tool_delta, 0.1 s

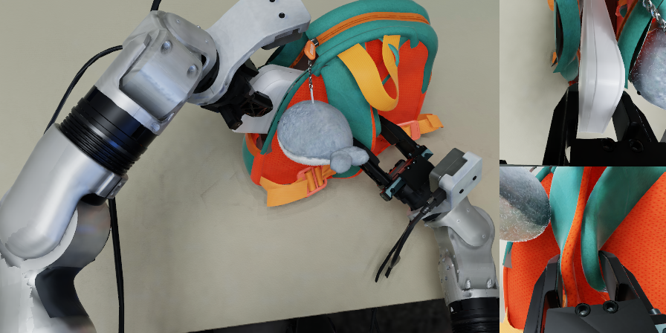R 135 539 252, -70 -22 68, 71 -7 70, 33. L 10 499 275, 50 84 22, 47 -6 -88, 29. Camera 681, 0 93 35, 100 0 0

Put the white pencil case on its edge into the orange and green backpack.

R500500500500500500468 L501500499501500501471
